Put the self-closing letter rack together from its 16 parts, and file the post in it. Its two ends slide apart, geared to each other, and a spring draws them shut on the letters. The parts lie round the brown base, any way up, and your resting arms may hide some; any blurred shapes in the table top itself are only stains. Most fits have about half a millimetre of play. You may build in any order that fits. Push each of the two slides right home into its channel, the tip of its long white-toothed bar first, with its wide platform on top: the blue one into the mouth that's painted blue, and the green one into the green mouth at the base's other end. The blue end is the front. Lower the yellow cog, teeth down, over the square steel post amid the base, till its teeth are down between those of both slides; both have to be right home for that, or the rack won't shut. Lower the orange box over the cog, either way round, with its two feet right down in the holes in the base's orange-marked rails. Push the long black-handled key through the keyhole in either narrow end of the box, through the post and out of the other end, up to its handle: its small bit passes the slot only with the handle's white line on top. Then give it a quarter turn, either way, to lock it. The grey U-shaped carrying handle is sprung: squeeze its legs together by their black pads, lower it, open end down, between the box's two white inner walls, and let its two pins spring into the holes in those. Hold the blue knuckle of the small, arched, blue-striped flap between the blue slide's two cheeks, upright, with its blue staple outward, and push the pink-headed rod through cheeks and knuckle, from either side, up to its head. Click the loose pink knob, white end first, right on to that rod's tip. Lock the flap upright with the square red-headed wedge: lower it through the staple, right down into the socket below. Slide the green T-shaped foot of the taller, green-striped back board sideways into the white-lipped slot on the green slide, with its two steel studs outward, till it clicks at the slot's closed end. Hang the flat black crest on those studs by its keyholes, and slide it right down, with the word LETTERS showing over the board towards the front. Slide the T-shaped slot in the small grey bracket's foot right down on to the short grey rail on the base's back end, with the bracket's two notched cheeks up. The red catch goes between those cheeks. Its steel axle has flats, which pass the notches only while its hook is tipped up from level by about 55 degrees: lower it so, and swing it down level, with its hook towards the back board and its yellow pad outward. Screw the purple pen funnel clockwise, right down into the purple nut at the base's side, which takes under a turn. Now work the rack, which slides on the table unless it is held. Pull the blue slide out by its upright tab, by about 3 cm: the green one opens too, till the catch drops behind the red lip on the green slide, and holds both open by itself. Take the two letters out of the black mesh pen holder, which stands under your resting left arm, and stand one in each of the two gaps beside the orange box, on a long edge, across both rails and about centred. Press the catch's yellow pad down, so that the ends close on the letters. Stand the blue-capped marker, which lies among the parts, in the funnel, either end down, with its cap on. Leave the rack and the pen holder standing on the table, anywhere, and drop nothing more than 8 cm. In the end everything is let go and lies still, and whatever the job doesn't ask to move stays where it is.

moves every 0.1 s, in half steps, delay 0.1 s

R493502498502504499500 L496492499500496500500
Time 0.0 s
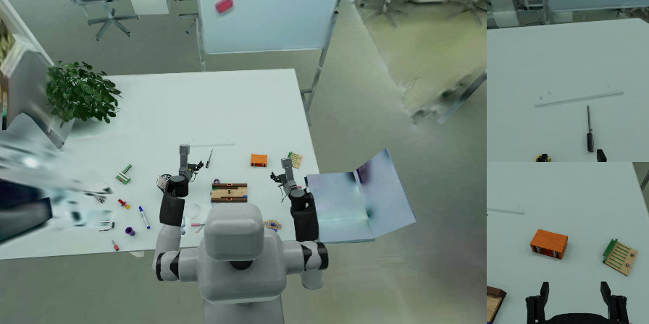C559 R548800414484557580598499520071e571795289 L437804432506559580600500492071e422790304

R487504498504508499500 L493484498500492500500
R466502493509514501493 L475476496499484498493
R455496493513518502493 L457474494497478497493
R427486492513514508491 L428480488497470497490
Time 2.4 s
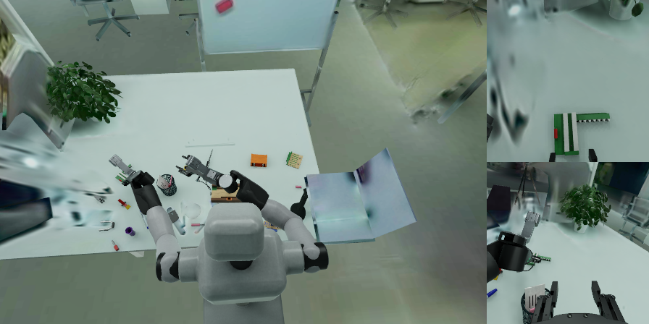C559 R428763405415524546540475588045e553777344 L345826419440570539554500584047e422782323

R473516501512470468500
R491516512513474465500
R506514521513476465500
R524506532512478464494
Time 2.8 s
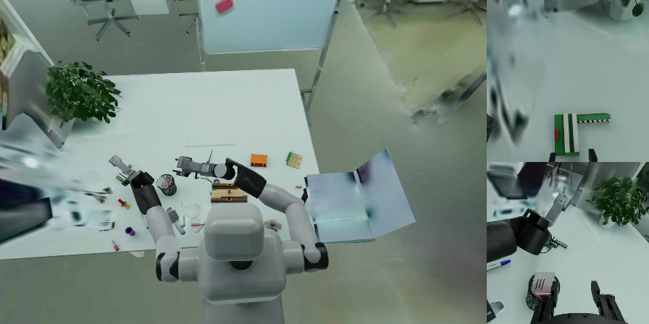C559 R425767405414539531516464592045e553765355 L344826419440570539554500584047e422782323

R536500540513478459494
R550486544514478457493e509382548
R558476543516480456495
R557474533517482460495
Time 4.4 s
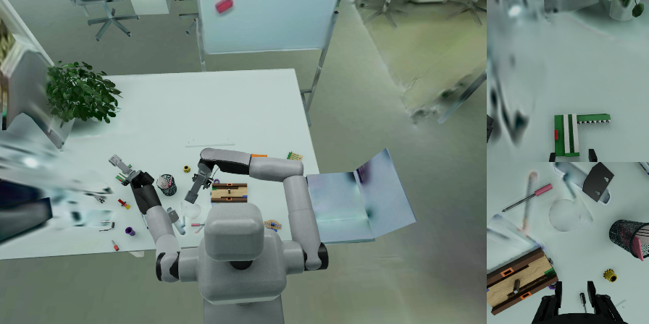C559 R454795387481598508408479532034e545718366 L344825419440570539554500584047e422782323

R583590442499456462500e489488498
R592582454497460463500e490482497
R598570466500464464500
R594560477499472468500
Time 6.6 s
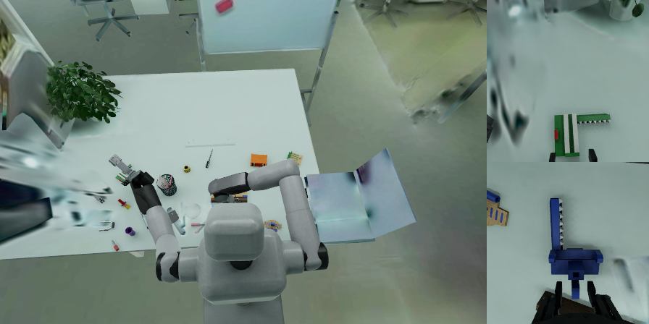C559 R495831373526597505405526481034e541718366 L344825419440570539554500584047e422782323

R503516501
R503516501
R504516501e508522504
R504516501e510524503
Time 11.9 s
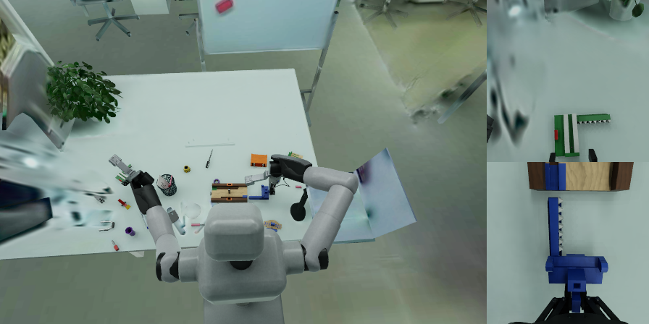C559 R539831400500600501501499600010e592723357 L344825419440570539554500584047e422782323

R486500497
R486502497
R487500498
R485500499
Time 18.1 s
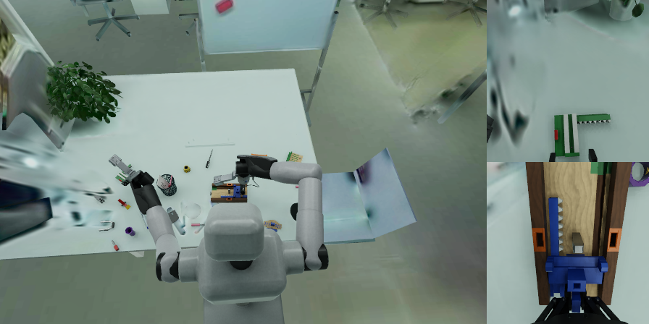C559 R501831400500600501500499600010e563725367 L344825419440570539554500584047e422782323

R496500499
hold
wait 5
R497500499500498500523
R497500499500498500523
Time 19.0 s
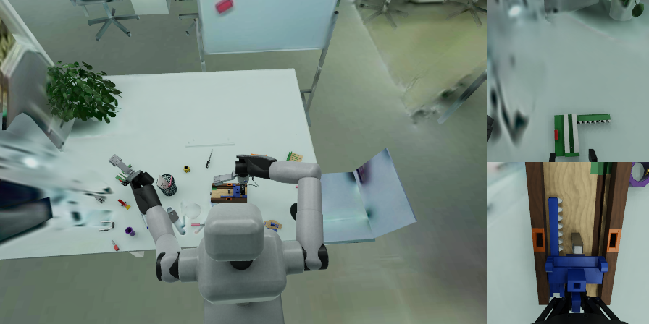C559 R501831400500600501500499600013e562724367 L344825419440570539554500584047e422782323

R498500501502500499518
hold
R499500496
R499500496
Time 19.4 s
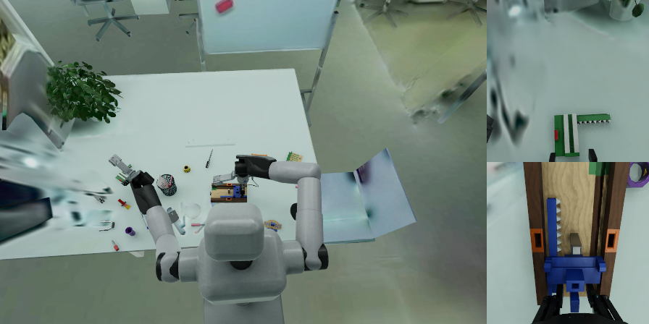C559 R501831401500600502500498600031e561724367 L344825419440570539554500584047e421782323

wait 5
L495514504500498500500
L490524508
L492524507
L489516506
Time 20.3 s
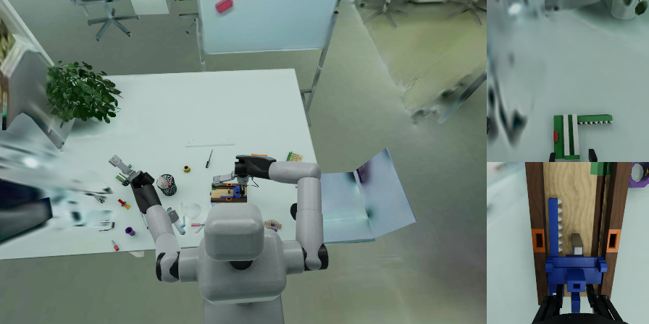C559 R501831400501600502500498600031e561724367 L343829420440570538553499585047e421781325

L489514506
L491512505
L493510505498498501500
L493508505
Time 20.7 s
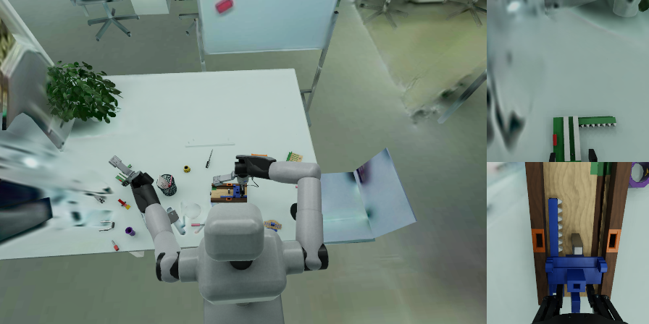C559 R501831400501600502500498600031e561724367 L341832421439570538553500585047e419779326

L492508507
L491508505
L497504503
hold
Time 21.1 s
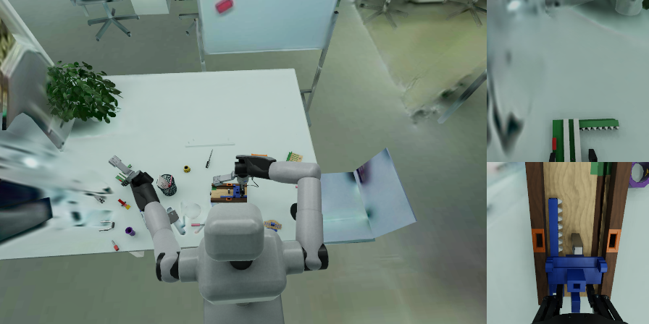C559 R501831400501600502500498600031e561724367 L340833422439570537552500585047e419777328

L500498500500500500460
L500500500500500500460
L500500500500500500466
L500500500500500500477
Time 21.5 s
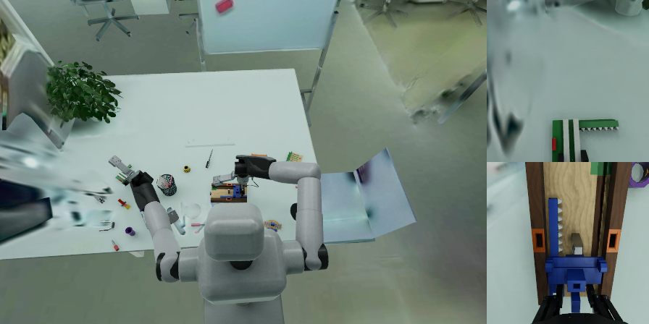C559 R500831400501600502500498600031e561724367 L340833422439570537552500585024e419777328

L500500500500500500477
L500500500500500500477
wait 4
R500490500 L500488500
R500478500 L500476500
R501458502 L499460503
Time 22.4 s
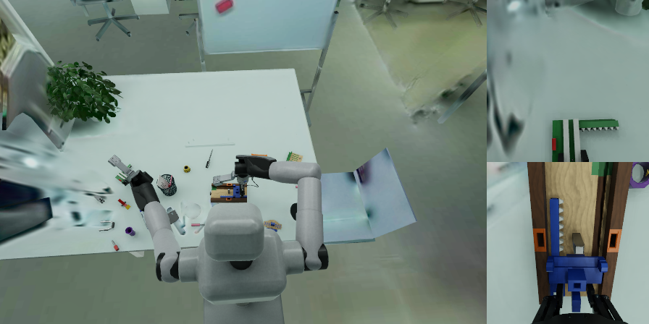C559 R500829399500600501500499600031e562722367 L340831422439570537552501585024e419778328

R504444505 L501450502503502501490
R510444509503502501500 L496426508506504504490
R512448509503504503500 L493412511508504505490
R527462505505510513500 L493388522512506509490
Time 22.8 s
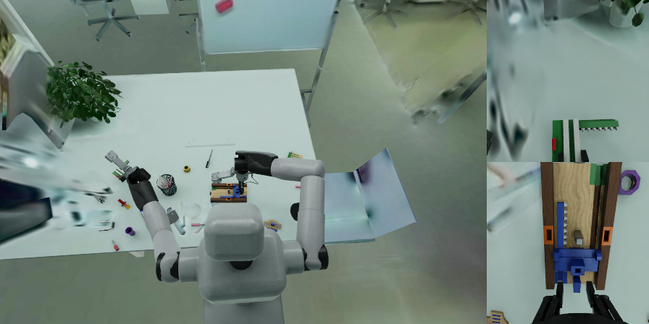C559 R499820399498600501500499600031e566718366 L340820423439569539554500584024e418778327

R539472503507512521500 L495374527512510510490
R561482499510518526500e621498463 L502366535512514510490
R570488494511520530500e633506445 L511364541512514510490
R577496495510518528500 L526374544512516510490
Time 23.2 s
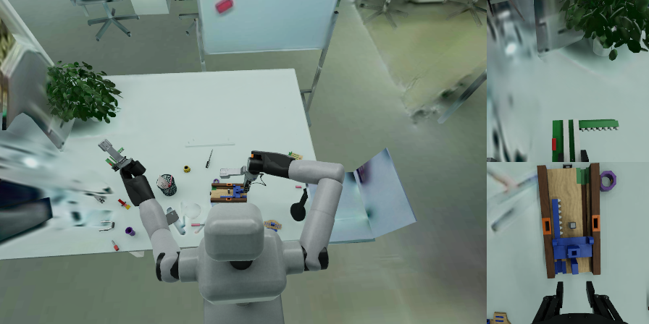C559 R505814399481598508509494599031e583717361 L340796428438562548560498580024e417776328

R568500494508518527500 L539382543510518509490
R554504495505514519500 L550404537507520508490
R544506497504512516500 L556414537506520506490
R531506497504510511500 L566436529504522505490
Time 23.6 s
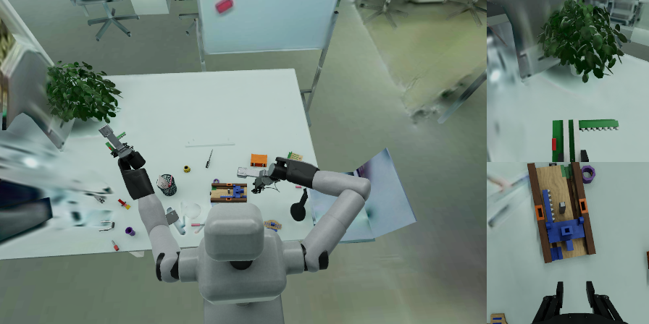C559 R515813398464592516520491598031e602720350 L348775436442555559570498571024e415773331

R525508497502508506500 L575446526504522505490e493498498
R515508499 L585468518501522502490e497506492
R513506500500502500500 L584480510497522503490
R511506500 L594496502497522503490
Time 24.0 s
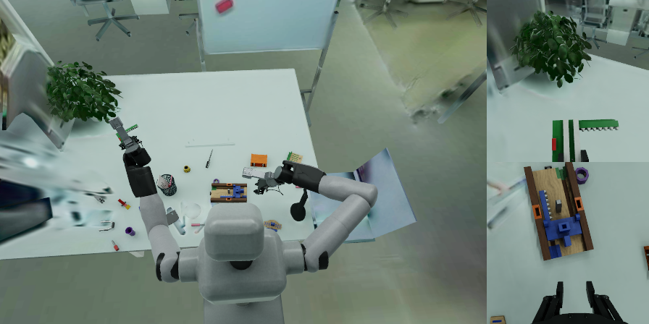C559 R518813398459589519524491597031e607722345 L363766441450554568580499559024e415773331

R511508500 L605510496496524501490
R509508501 L613532484491526499490
R510506503 L614542474489526498490e477520453
R510504503 L605556460487524500490
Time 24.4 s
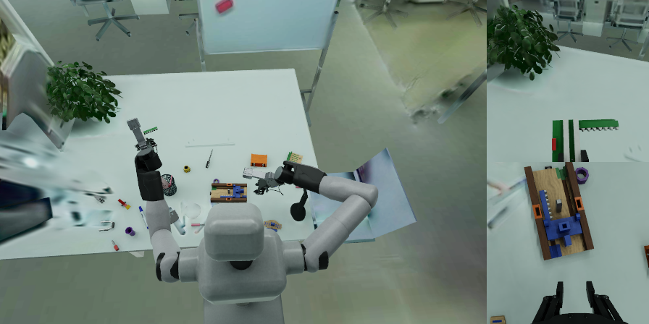C559 R518814397459589519524491597031e608722345 L388770438465558574591500542024e417778325

R505502502 L601564451487522500490
L601576444485522499490
L593578439483522500490e485520440
L584582433482520498490e484518438
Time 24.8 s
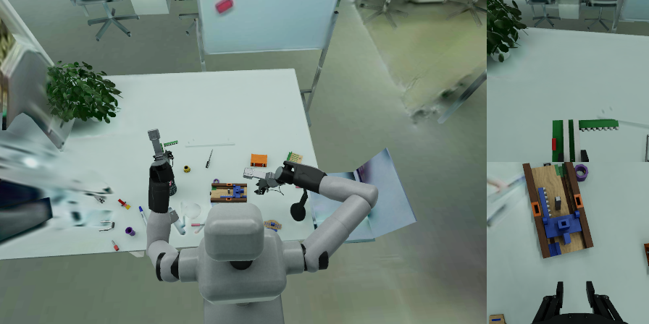C559 R519814397460590519524490596031e608722345 L406782429476564573596503529024e415783315

L579584431484518497490
L573584431484518497490
L568584431482518496490
L560582431482516496490e466492448
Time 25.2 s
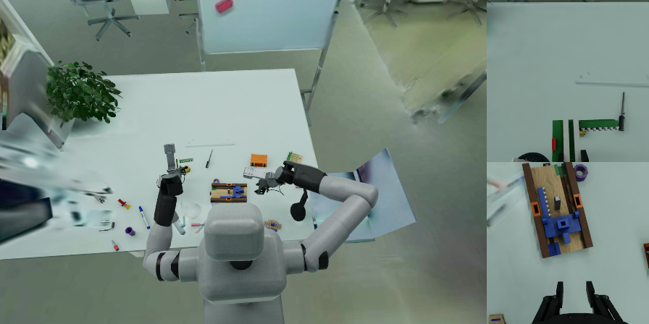C559 R519814398460590519525490596031e608722345 L423800414487574566599503515024e412786302

L556580433482514496490e455482452
L541578438483512500490
L540574445484512497490
L532566454484510497490e467480480
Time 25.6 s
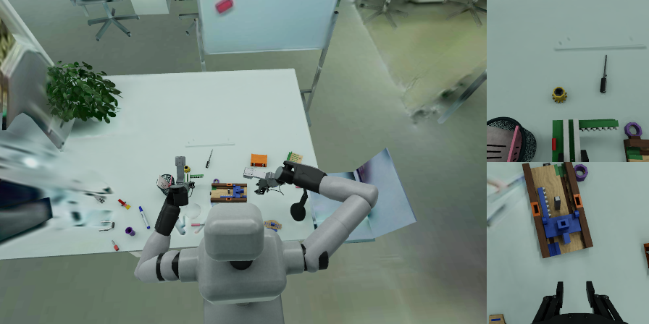C559 R519814398460590519525490596031e608722345 L432814404494581559600502507024e407784295

L525558463486508497490e459472492
L512546474489508500490
L509536484491506499490
L507528489494504500490
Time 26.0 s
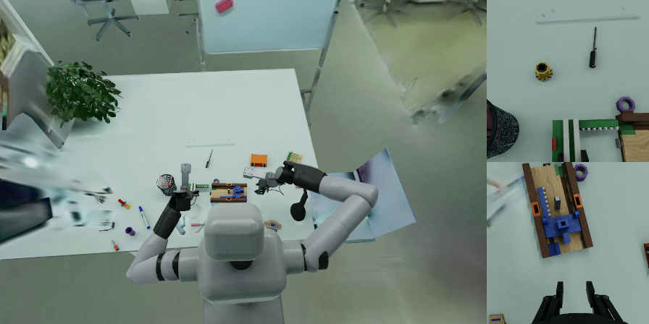C559 R519814398460590519525490596031e608722345 L436825397500586551600500501024e401781293

L506522494e470474511
L505512496e470474511
L496502499
hold
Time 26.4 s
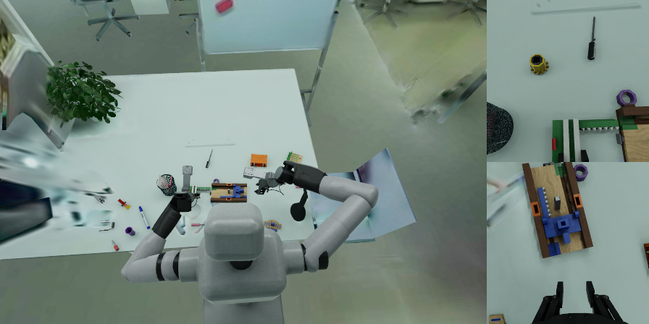C559 R519814398460590519525490596031e608722345 L437828396500586550600500500024e399778294

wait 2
L504500501
L508500504
L511500502
L513500502e486486516
L515500499e483482517
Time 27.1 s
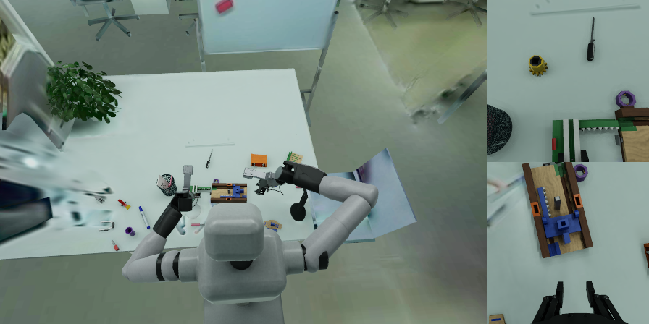C559 R519814398460590519525490596031e608722345 L438828397500587550600500500024e399778295

L504498501
L513498500
L517500500
L515500501
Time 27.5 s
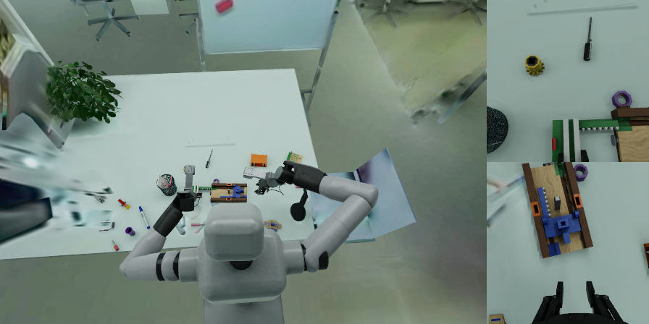C559 R519814398460590519525490596031e608722345 L440828397499586550600501500024e397776297

L510500498e493492509
L508500499e492490507
hold
hold
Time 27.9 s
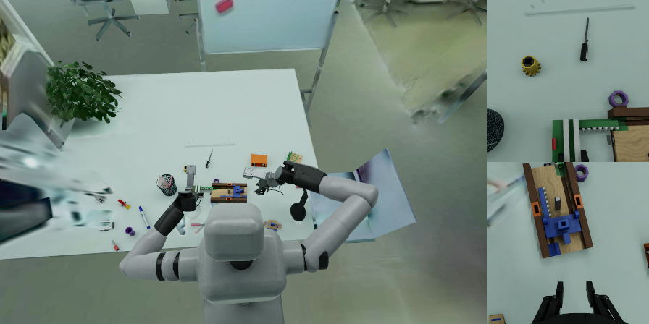C559 R519814398460590519525490596031e608722345 L441828397500586550600500500024e397776298

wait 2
L506502500497502499490
L513502502
L515504501
L515502501
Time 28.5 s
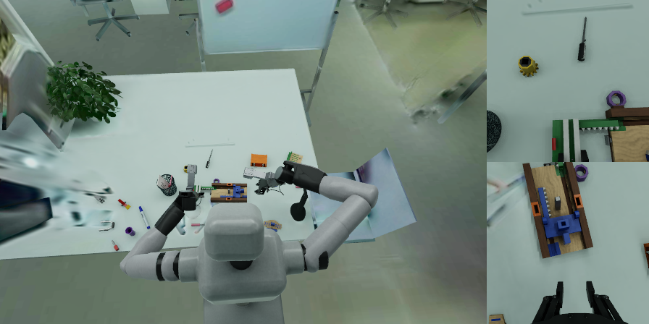C559 R519814398460590519525490596031e608722345 L443828397501587549600500499024e397776299

L515502499e498496511
L519502500e498496513
L515502499
L515502499
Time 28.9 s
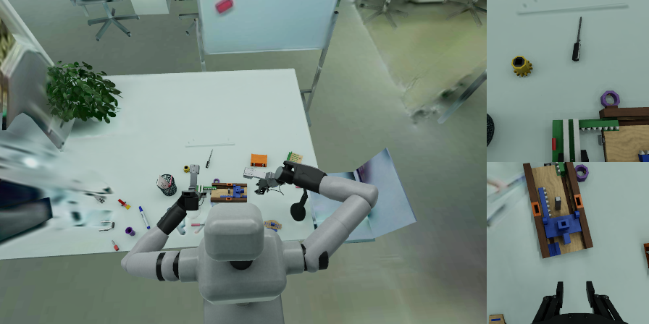C559 R519814398460590519525490596031e608722345 L446828397500587549600500499024e398777301

L519502500
L521502499
L515502499
L515502499
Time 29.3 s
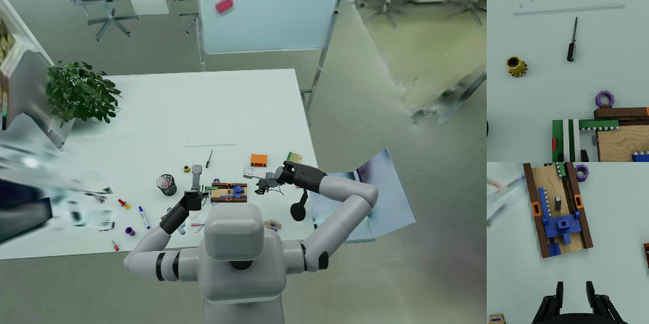C559 R519814398460590519525490596031e608722345 L448828397501587549600500499024e400777302

L516502498e502498510
L519502500e502498512
L518502498
L523502498
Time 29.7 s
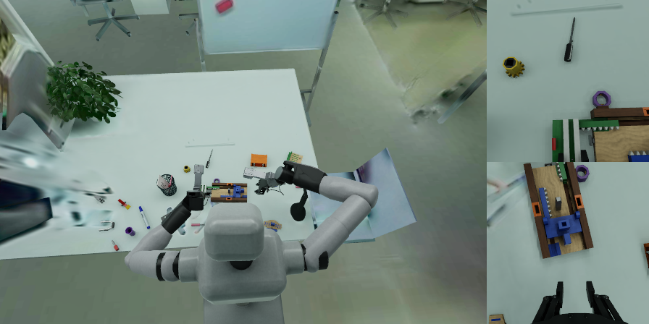C559 R519814398460590519525490596031e608722345 L450828397500587550600501499024e400778303

L526502497
L528502496
L522502496
L525502497
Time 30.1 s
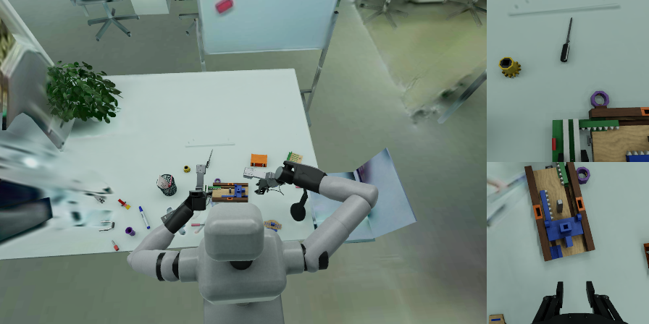C559 R519814398460590519525490596031e608722345 L453828397500587550600501499024e402779305

L523502498
L521502499
L520502497e502498512
L520502497e502498512
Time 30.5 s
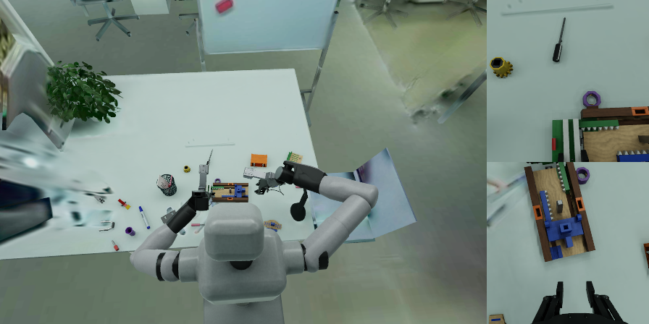C559 R519814398460590519525490596031e608722345 L456828397500587550600500499024e404780306

L518502498
L518502498
L516502498
L516502498
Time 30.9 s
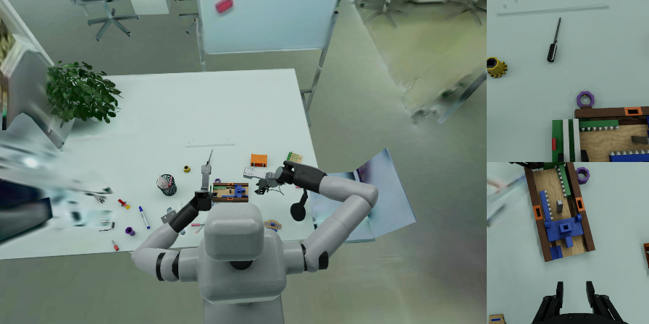C559 R519814398460590519525490596031e608722345 L460828397500587550600500499024e405780307

L516502498
L518502498
L518502498
L518502498e503496514
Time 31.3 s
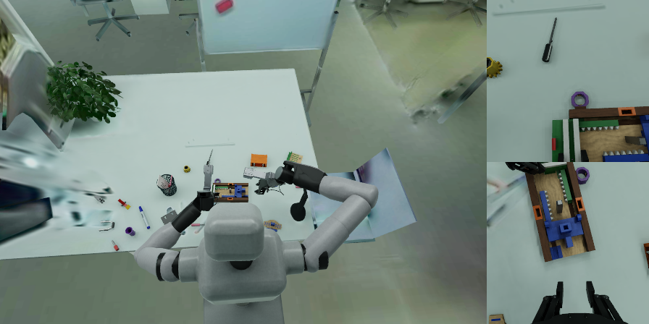C559 R519814398460590519525490596031e608722345 L462828397500587550600500499024e407781308

L518502498e501494515
L518502498
L515502499
L516502498
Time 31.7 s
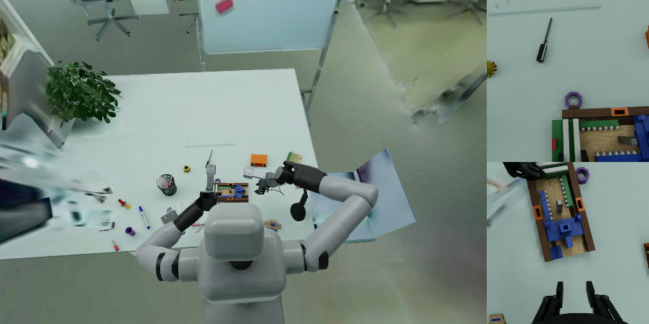C559 R519814398460590519525490596031e608722345 L465828397500587550600500499024e408781310

L516502498
L518502498
L518502498e503496514
L518502498e502494516
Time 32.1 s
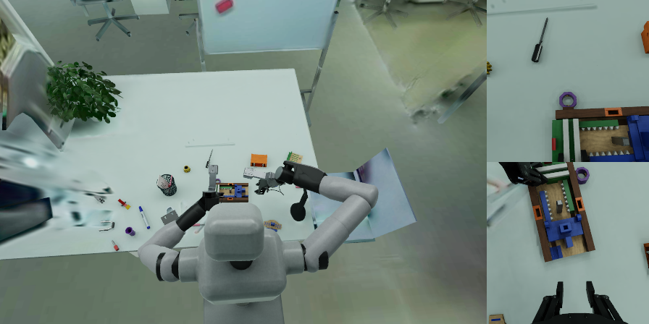C559 R519814398460590519525490596031e608722345 L468828397501587550600500499024e409782312

L516502498
L516502498
L516502498
L516502498
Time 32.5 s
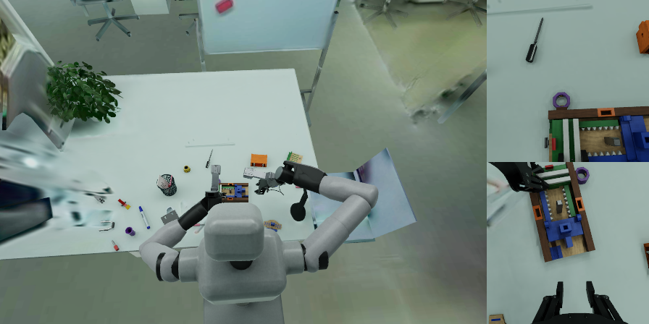C559 R519814398460590519525490596031e608722345 L471828397501587550600500499024e410781314

L516502498
L516502498e499492515
L516502498e498490518
L515502499
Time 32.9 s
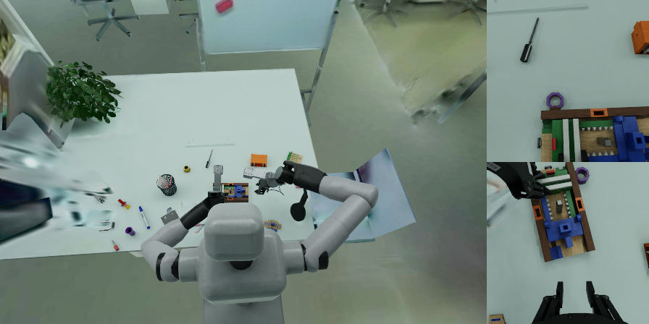C559 R519814398460590519525490596031e608722345 L473828397501587550600500499024e412781315

L512502498
L508502497
L504502499
L504502499
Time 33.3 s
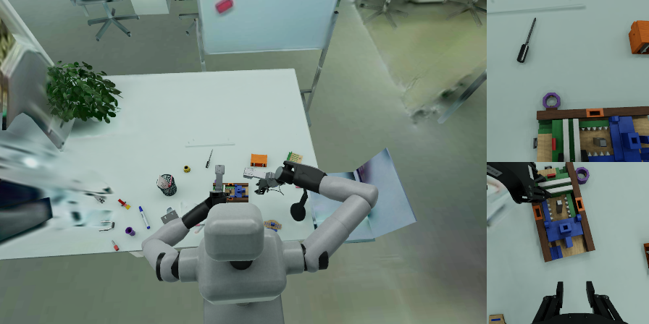C559 R519814398460590519525490596031e608722345 L475828397501587550600500499024e412780317

L504502499
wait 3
L504502499
L506500498498498501490
L510500498
L511500500
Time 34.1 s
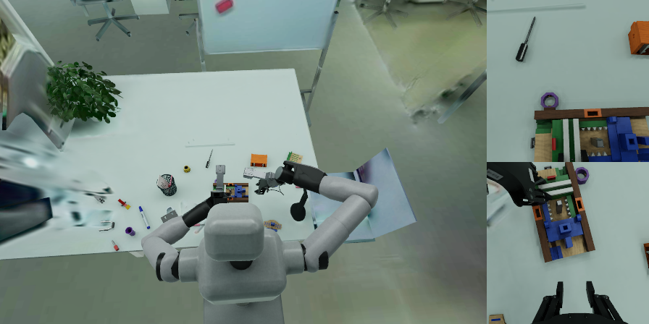C559 R519814398460590519525490596031e608722345 L476828396500587549600500500024e411779320

L506500500
hold
hold
hold
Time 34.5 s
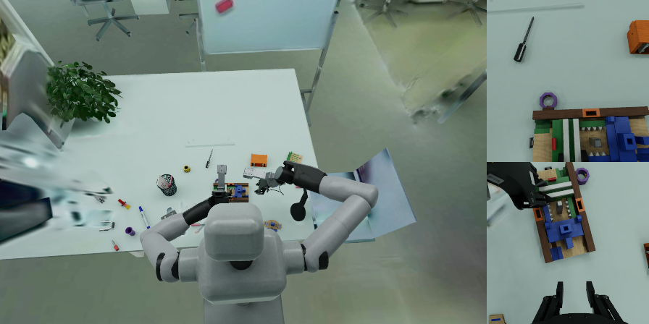C559 R519814398460590519525490596031e608722345 L477828397499587549600501500024e411776323

L502500499499502498523
L502500499499502498523
L500500500500500500520
L495498504501500502505
L497498503
